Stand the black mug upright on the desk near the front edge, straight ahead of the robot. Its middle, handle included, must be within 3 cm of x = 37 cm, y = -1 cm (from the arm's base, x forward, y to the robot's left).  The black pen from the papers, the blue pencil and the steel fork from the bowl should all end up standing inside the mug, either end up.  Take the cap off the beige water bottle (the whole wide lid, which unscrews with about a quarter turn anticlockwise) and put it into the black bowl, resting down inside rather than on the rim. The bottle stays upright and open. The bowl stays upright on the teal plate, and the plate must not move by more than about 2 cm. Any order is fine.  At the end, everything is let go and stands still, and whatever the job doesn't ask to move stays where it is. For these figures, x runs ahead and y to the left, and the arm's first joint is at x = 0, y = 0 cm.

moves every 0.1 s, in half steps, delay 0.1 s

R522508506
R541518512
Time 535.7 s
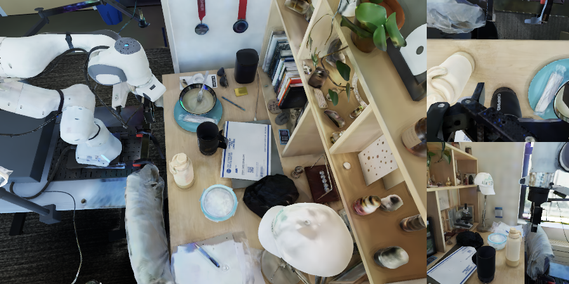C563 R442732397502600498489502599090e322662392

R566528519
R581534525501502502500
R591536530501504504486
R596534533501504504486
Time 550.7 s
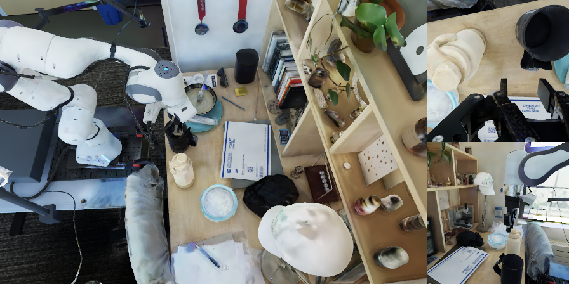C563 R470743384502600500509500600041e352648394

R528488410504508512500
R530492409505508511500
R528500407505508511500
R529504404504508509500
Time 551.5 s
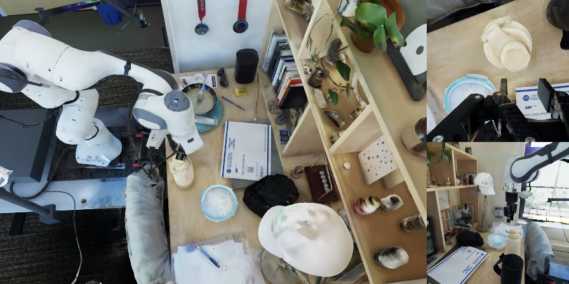C563 R476743357499600501524499597041e366646391

R532528409503508508500
R535532410505508506500
R538536410504510505500
R541538410505510504500
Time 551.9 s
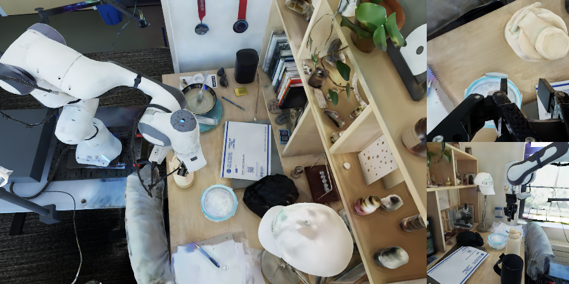C563 R478747343496600501531500595041e375646389

R542542415507510502500
R543542416507510502500
R543544416507510502500
R544546415507510502500
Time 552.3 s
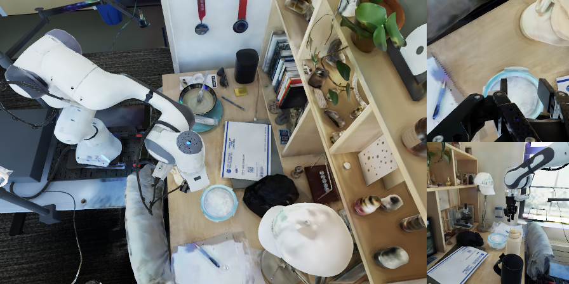C563 R481752331494600502538500592041e385648386

R544548415504510502500
R546550414504510502500
R544550415504510502500
R546550417506510501500
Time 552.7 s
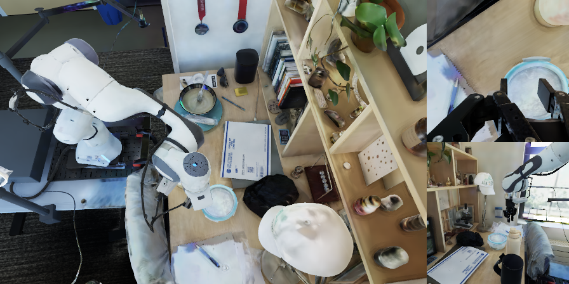C563 R484759319493600503545500589041e396652382

R547552416504510502500
R546552414504510502500
R547554416504510502500
R547556416504508502500
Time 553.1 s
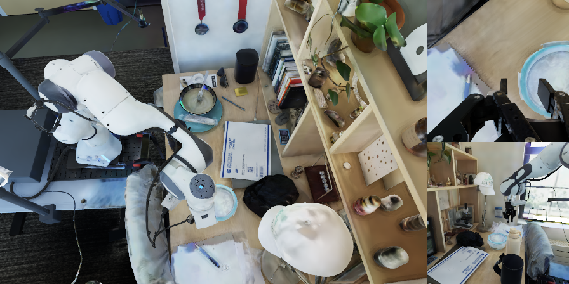C563 R487766307492600504552500585041e406657377

R548556417504508502500
R547556418504508502500
R546556421504510502500
R546556421505510504500
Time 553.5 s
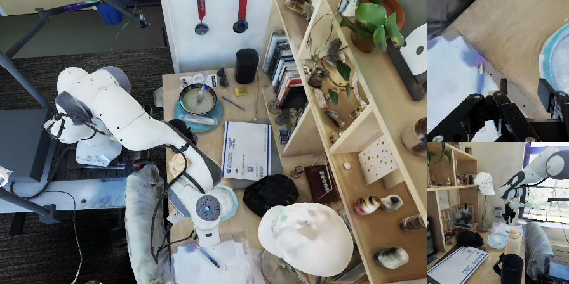C563 R491774295492600504558501581041e415665370

R546556424507510502500
R547556426507510502500
R549558429507508502500
R551558430505508504500
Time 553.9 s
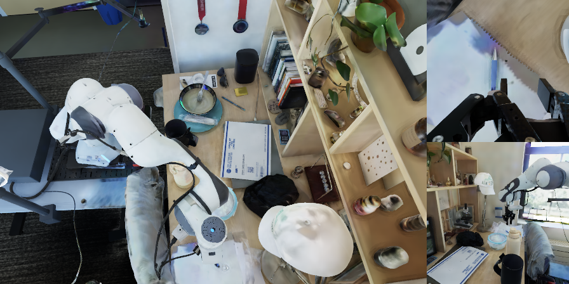C563 R494782282492600505564501577041e423676363

R554558435505506504500
R553554444507504502500
R550546456506504501500
R545540467
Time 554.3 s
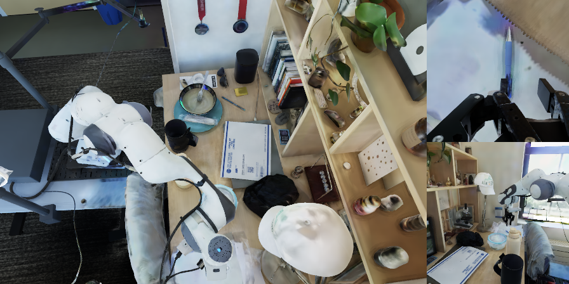C563 R497790272491599506567501574041e428688355

R541534475
R538526484
R537522490
R534520495
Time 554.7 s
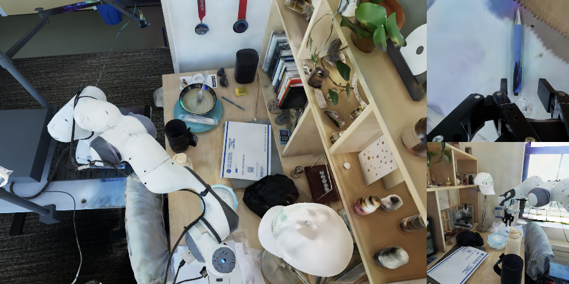C563 R500795266491599506568502573041e430698350

R532518499
R530516503
R528516504506498501500
R526518505506498501500
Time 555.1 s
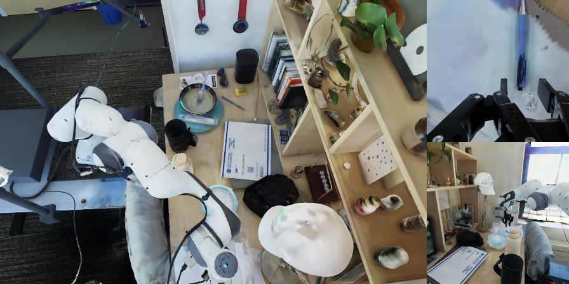C563 R501797263491599506568502573041e430703347

R526516508504498499500
R524514512
R522508516506498498500
R521504519506498498500
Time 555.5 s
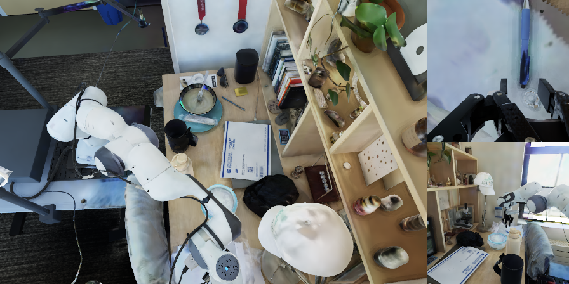C563 R502799262490599506568502573041e430707346

R521502519506498498500
R520504520507498500500
R517504517
R513506511
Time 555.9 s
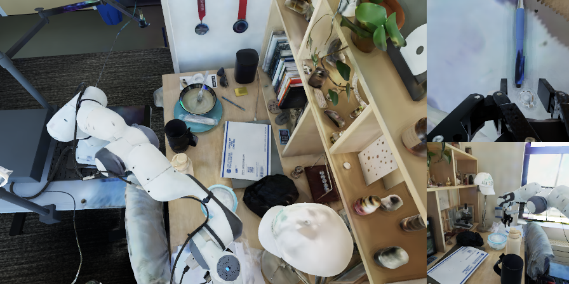C563 R503798263491599508568500574041e430708345

R505504504
hold
hold
R496496498
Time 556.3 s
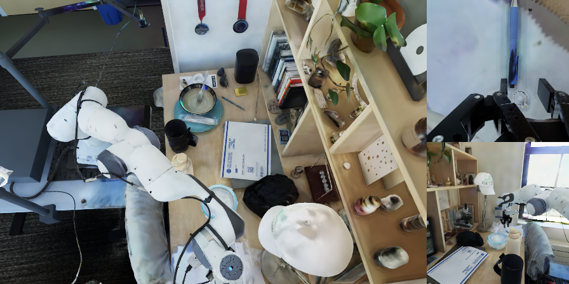C563 R505800264491599509567500574041e431710345

R497496500
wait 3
R500514497
R501528494
R501544492
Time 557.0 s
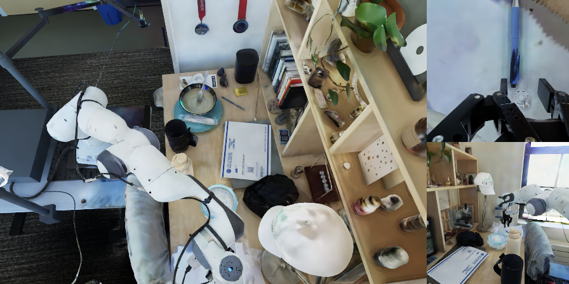C563 R505800264491599509567499574041e431711345

R501556492
R501558492e504530495
R504558495
R507544492
